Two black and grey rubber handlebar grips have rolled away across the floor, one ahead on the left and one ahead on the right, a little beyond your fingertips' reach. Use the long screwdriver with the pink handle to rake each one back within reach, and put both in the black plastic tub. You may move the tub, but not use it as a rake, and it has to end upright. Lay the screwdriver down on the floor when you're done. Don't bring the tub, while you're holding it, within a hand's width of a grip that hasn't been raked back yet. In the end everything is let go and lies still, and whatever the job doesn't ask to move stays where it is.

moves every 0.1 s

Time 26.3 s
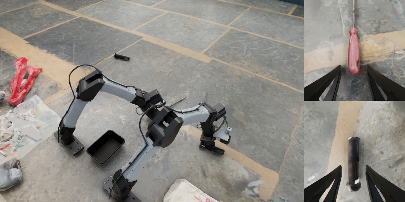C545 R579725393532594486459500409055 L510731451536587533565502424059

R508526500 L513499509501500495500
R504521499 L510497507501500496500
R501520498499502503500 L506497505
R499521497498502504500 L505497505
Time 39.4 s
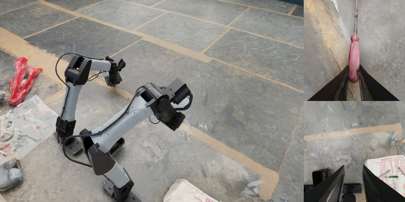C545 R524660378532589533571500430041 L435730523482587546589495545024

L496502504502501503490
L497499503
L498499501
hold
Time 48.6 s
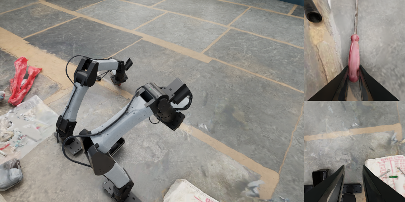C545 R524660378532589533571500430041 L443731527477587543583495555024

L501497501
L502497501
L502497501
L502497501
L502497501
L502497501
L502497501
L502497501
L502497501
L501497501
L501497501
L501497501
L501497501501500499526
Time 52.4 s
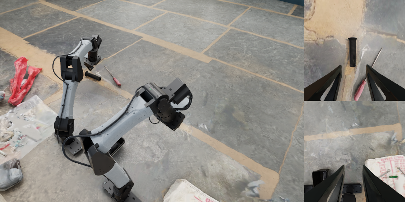C545 R524660378532589533571500430041 L399707540473591531546484587056

L501518500496499498500
L500513500497499498500
L499505500
hold
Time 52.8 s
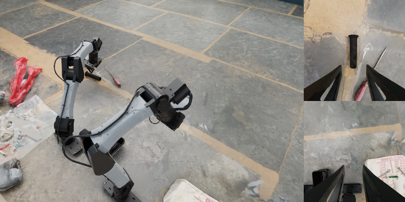C545 R524660378532589533571500430041 L399712541475593528545486588056

L499498499
L500498498
L500499498
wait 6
L497510502
L494520506
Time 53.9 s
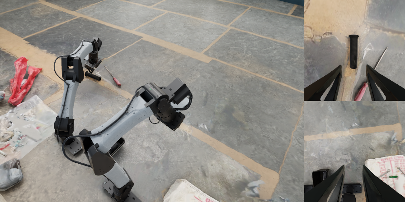C545 R524660378532589533571500430041 L399713540475593527545487589056

L491531510500501501500
L489536516
L489541517501502500500
L490545517
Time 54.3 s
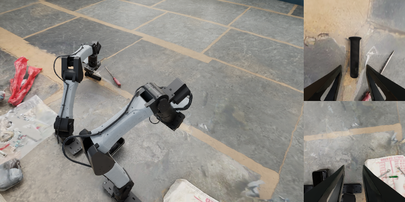C545 R524660378532589533571500430041 L396722543474593527544487589056

L493540514500503500500
L495532512501503500500
L498521509501503500500
L499514507
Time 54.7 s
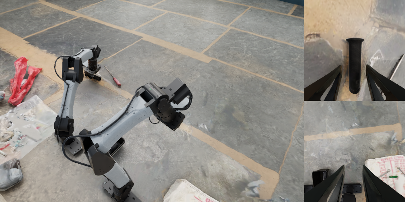C545 R524660378532589533571500430041 L394728545475593527545486588056

L500511506
L499511503
L499511502
L499511502
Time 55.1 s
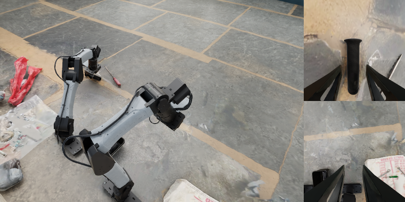C545 R524660378532589533571500430041 L394729546475593528546485588056

L499511501
L499508501
L500504500
hold
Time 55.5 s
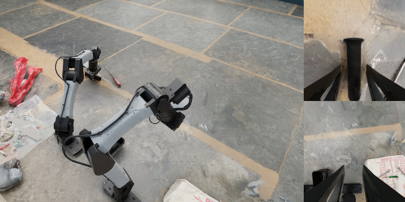C545 R524660378532589533571500430041 L394732546475593527546487588056

L500498501
hold
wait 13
L500499500500500500460
L500499500500500500460
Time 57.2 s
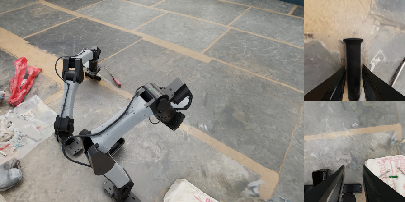C545 R524660378532589533571500430041 L394731546475593528546486587033

L500499500500500500462
L500499499500500500472
L500499500500500500472
L500499500500500500472
L504489497
L509478494500502500490
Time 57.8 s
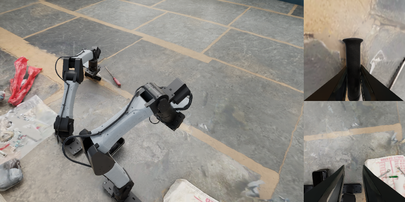C545 R524660378532589533571500430041 L394731546475593527546487588029

L526463486501505500490
L542449480501508500490
L559439472502512500490
L569438465503514500490
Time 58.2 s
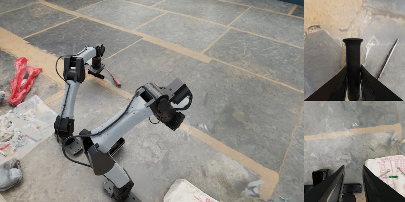C545 R524660378532589533571500430041 L406721540478593528554488583029

L569446458502514500490
L564457453500513501490
L558465449499513501490
L555469446499513502490
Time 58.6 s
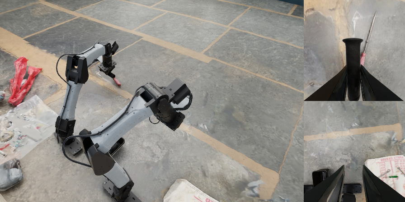C545 R524660378532589533571500430041 L429709527483594531569488572029

L552469442499514502490
L552467441500514501490
L547469437501515501490
L543471434501515501490
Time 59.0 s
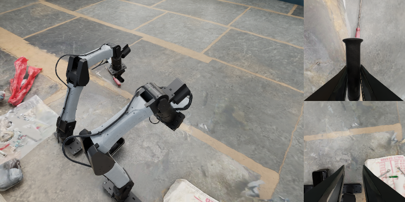C545 R524660378532589533571500430041 L449702508489594532581490557029

L537474430501515502490
L535476430501516502490
L529479427501516502490
L524480425502517502490
